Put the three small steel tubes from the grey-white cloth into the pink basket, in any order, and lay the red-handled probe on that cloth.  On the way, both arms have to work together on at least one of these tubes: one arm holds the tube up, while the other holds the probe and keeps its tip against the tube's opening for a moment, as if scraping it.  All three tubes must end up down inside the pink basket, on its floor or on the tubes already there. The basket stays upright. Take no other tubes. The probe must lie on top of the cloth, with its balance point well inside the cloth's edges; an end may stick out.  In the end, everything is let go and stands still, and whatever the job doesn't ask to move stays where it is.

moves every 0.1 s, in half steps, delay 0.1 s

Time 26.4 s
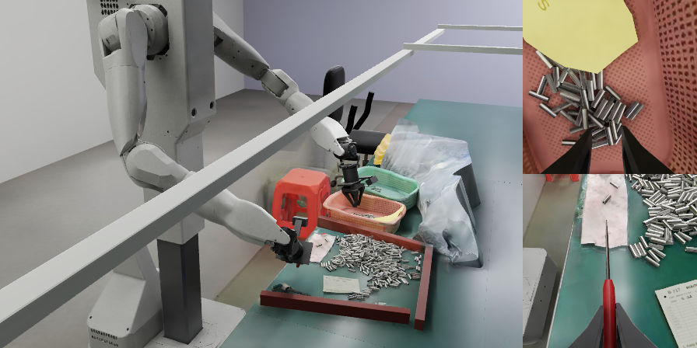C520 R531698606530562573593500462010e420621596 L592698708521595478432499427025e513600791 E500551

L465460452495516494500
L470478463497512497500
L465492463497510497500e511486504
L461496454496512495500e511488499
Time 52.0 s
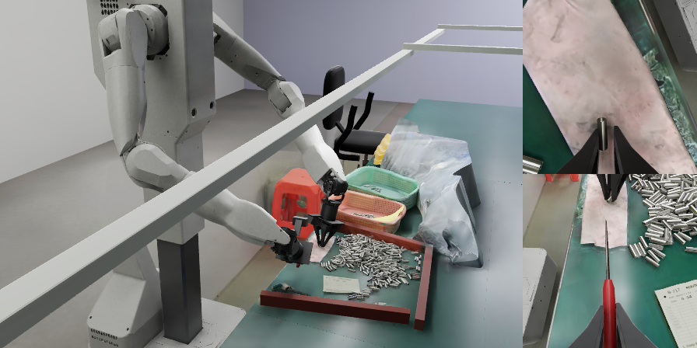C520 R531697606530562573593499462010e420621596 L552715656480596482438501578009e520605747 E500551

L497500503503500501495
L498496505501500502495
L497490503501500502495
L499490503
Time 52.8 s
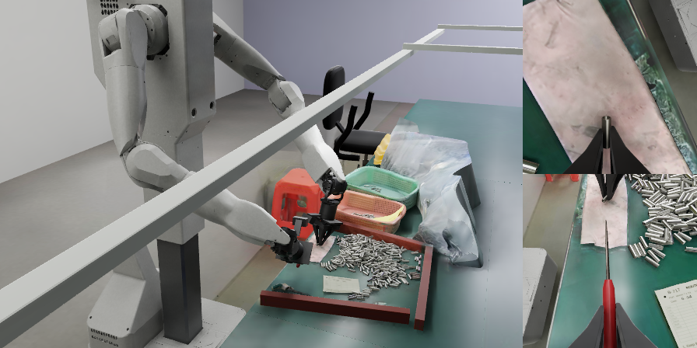C520 R531697606530562573593499462010e420621596 L551714657479596483438500579006e520605748 E500551

L503498503
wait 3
R500500504 L501496497
R501500506 L501494497
R503498512 L499488498495492504495
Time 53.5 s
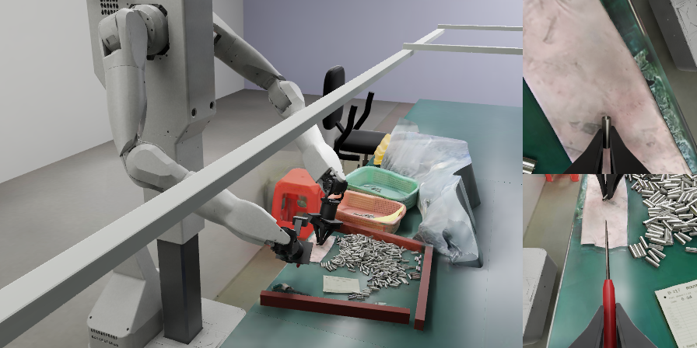C520 R531697606530561573593499462010e420621596 L551714657479596484438499579006e520605748 E500551

R504498518 L500484500489484510495
R506498526498498501492 L502480504486476513495
R506498532496498502492 L501484511485474516495
R508500540 L498486514485474516495
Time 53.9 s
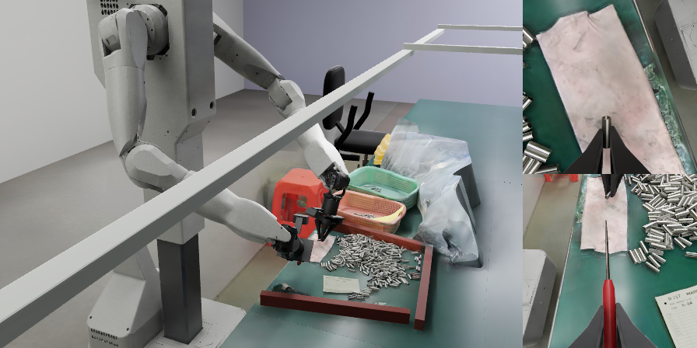C520 R532697608530562572593499462010e419621597 L552709655475593473429501571006e520605752 E500551

R511500548496500502492 L498486514484474514495
R515504555495500503492 L498484510483474515495
R518502562 L498484510482474513495
R524504566496498502492 L501486513483474510495
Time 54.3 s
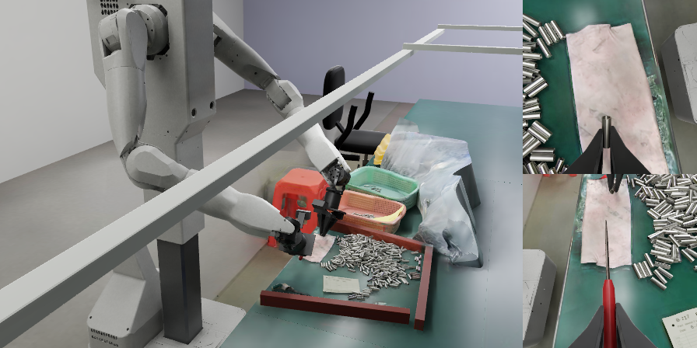C520 R534697617529565570592499462010e419623599 L553705656472586457417501556006e517607761 E500551

R526508561495498503492 L499490516485478511495
R519506542 L498498514490486507495
R520504535 L497500508493492503495
R522504527497500499492 L498496501493492503495
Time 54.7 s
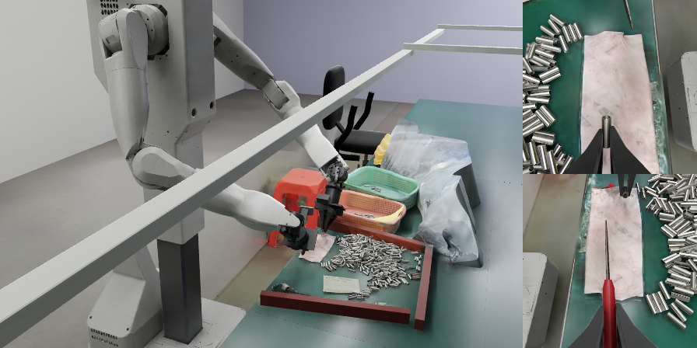C520 R537700629527567570593500463010e421624604 L554703659474580446410500544006e514608768 E500551

R521506521496502500492 L499492498493492503495
R516504519 L500496500495494503495
R511504515498500501492 L500500504
R511504515
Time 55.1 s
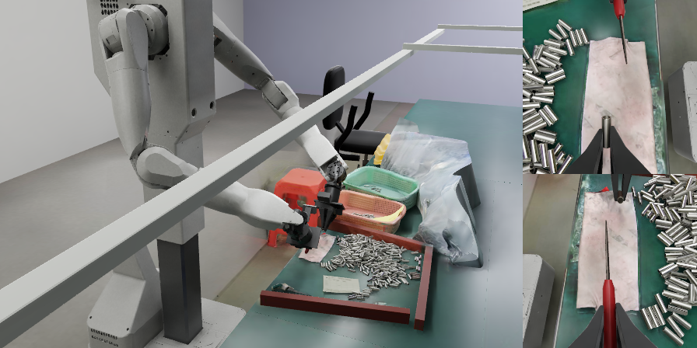C520 R540701632528568568593500462010e424625606 L554702659475578442408500540006e513609770 E500551

R513502514498500501492 L498498501496498502495
R515502513
R511502510
R510502508498500501492
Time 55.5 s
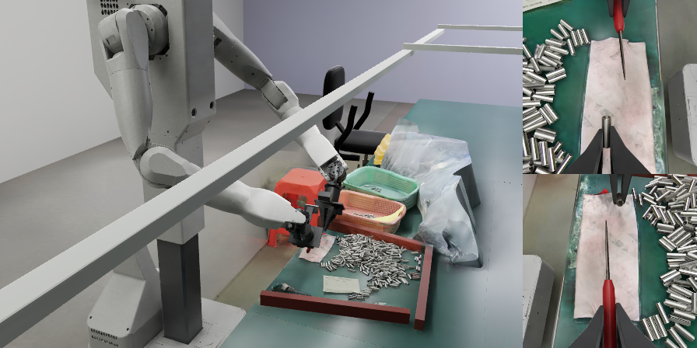C520 R541701634528568567593500462010e425625607 L554702659475577441408500539006e513609770 E500551

R509502509
R509502505
R505500502
R504498500
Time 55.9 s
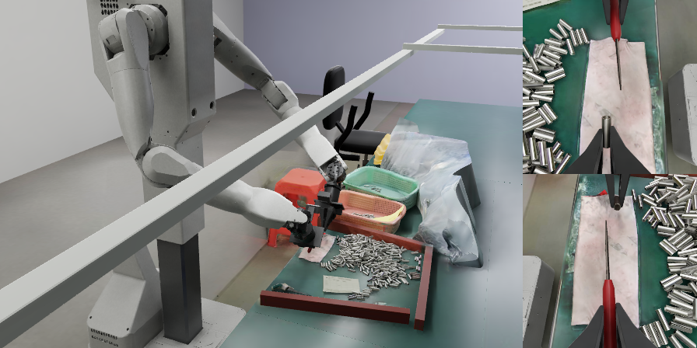C520 R542702636527569567593500462010e427625608 L554702659475577441408500539006e513609770 E500551

hold
hold
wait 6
R509500505
R518502509
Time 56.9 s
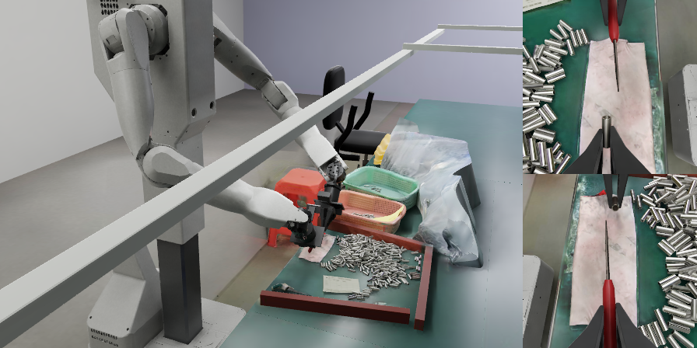C520 R543702635527569567593500462010e427625609 L554702659475576440408500539006e513609770 E500551

R516500510
R513498514
R508502512
R505504506
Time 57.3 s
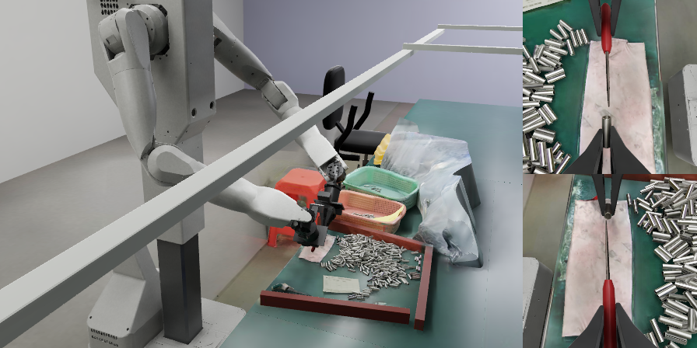C520 R545703637528569567592500462010e430625610 L554702659475576440408500539006e513609770 E500551

R505502506
R506502508
R506502508
R504502509
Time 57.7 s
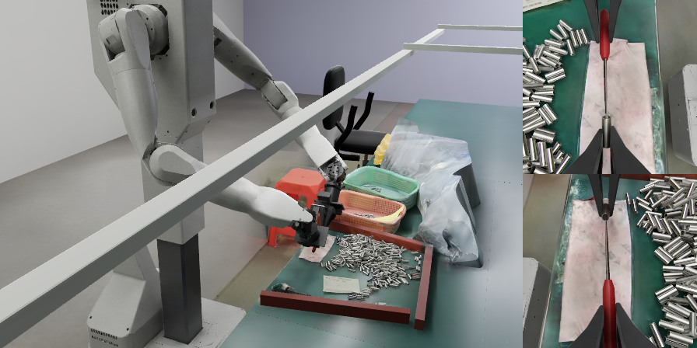C520 R546703638527569567592500462010e431625611 L554702659475576440408500539006e513609770 E500551

R503502507
R503500507
R503500505
R503498505
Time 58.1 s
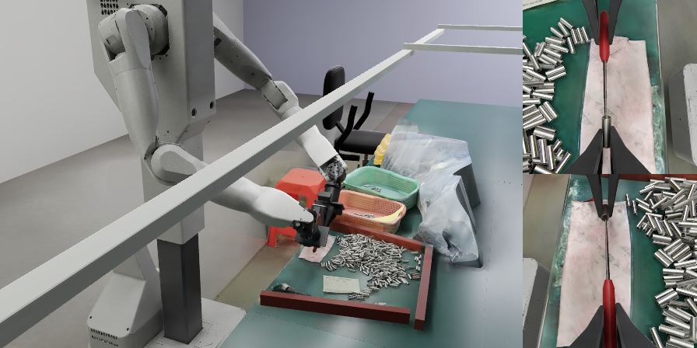C520 R547704639527569567592500462010e432625612 L555702660476577441408500538006e513609771 E500551

R502500504
hold
hold
R500500504
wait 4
R498500501 L506486508
R497500499498500501492 L512474521
R498502501 L523464536502496499495
R498506501496500502492 L542462553505492496495
R499504503 L550468565511490495495
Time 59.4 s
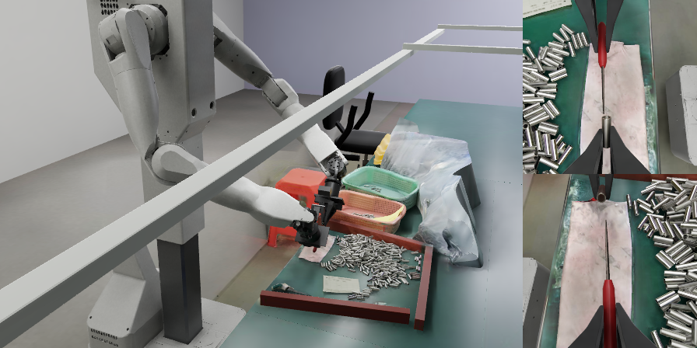C520 R547704640527570566593500462010e432625612 L555696662475576440408500538006e514607775 E500551

R498504505495500503492 L554474568513488494495
R501506506495500503492 L553478566513486494495
R502504508495500503492 L550480565513486494495
R501506511495500503492 L553486566514486496495
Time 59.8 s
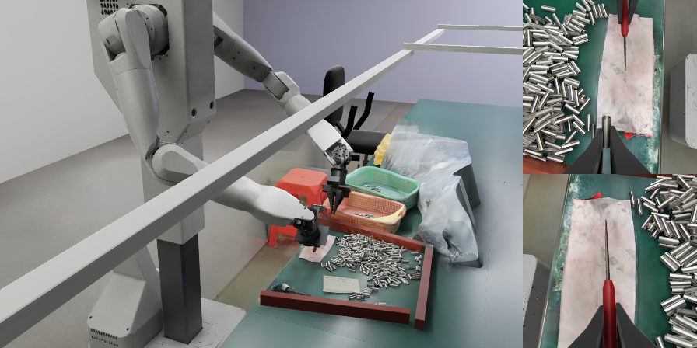C520 R547706642526572564593500462010e432625613 L564691674482581444405500531006e515601783 E500551

R501506511493500503492 L555488567515486495495
R503506512493500503492 L556488564515486495495
R504504514493500503492 L557494566514488496495
R506504513492502502492 L557502566514488496495e500492513
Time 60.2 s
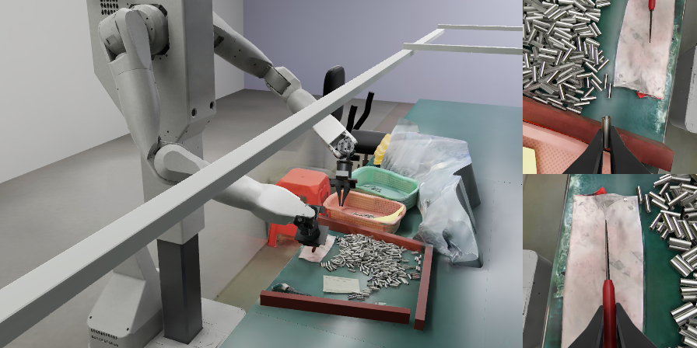C520 R547708645524576561593501463010e433625614 L574689685488586450403500523006e516598788 E500551

R506504513492502502492 L555506567515486495495e498496510
R504506514493500503492 L551518567516486497495
R502510514493500503492 L545532567517486499495
R507508515493500503492 L548536566517486499495
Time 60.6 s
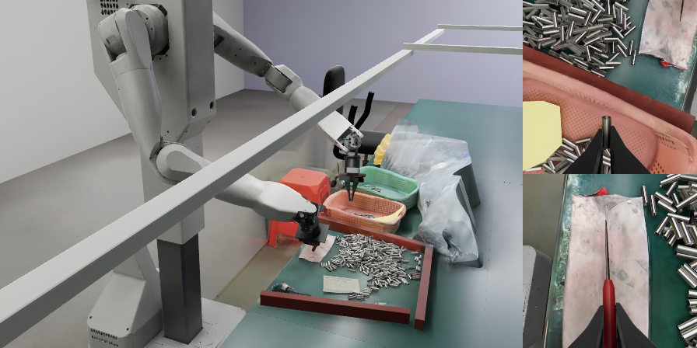C520 R547709649523579557593500463010e434626616 L584690696494590457401500514006e517596789 E500551

R506508513493500503492 L541542551514488498495
R504510509493500503492 L534544535513490499495
R503508507493502503492 L521546521511492499495
R501506502495502503492 L513536514508494498495
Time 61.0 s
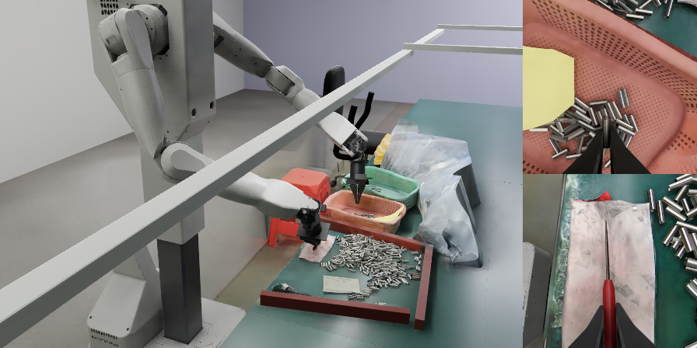C520 R548711653521582553593500463010e436626619 L592698707498594465400500506006e518597787 E500551

R503506501 L509530509506494499495
R503508501 L507528510506494499495
R503510501 L505528506506496499495
R503506501 L503524505506496499495
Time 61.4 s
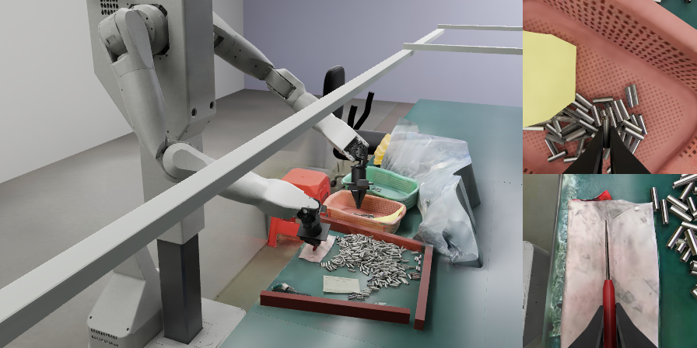C520 R549713654521583551593500462010e437626620 L594703708499595468400500502006e518599783 E500551

R502504499 L503522505506498499495
R501504497 L502518504
R502506495 L502518504
R500506496 L502516504
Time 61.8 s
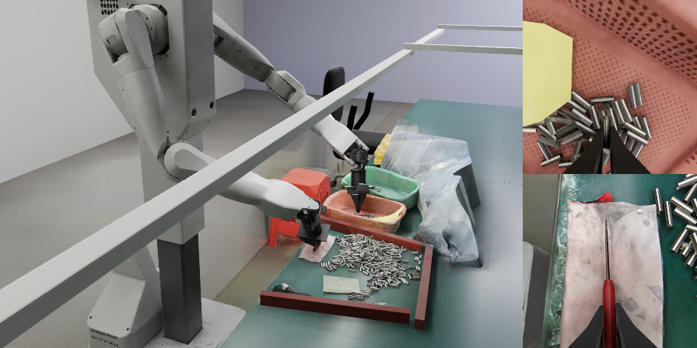C520 R549714655521583551593500462010e438626621 L594707709499596471400500501006e518601780 E500551

R500506496 L502516504
R502504495 L502510504
R501502493 L501506502
R500502496 L501504502
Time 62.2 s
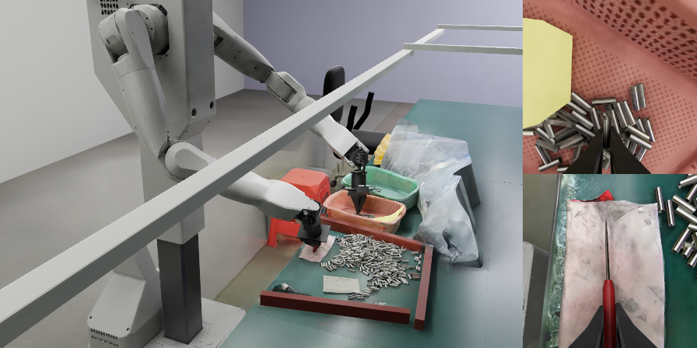C520 R549715655520583552593500462010e438626622 L594708709500596471400500501006e517601778 E500551

R499502494 L500504504
R499502494 L500504504
R500502496
R500502496
R500502496
R500502496
hold
R499500498500500500523 L500498500500498500520
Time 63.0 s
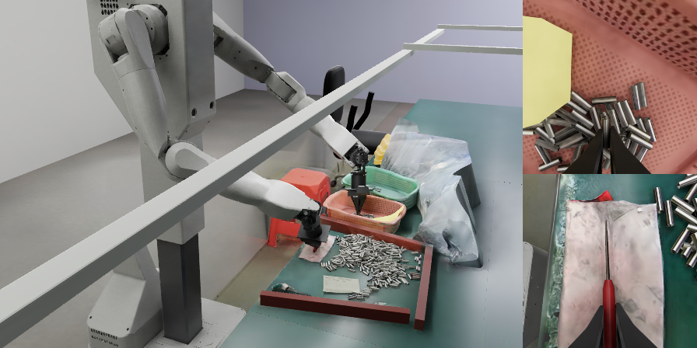C520 R549715655521583551593500462010e438626622 L594709709500596471400500501006e517601778 E500551

R499500498500500500523 L500498500500498500520
R497484499499500503518 L500482500500498500516
R495468503 L501468502
R498428490 L497436503
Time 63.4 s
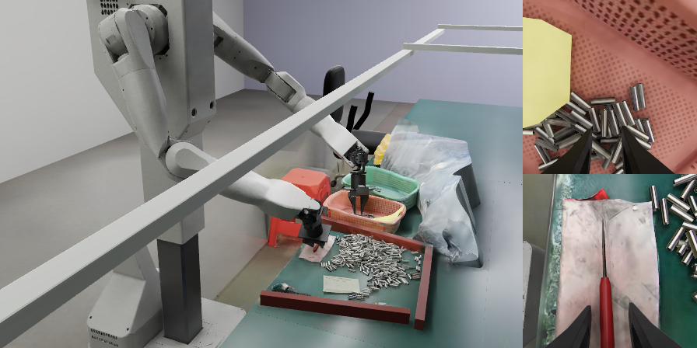C520 R550713655521584550592500462031e438625621 L594708708500596472400500501025e517601780 E500551

R491402476 L500412513
R485404458 L499400518
R481422449 L499404518
R482456466 L496432515
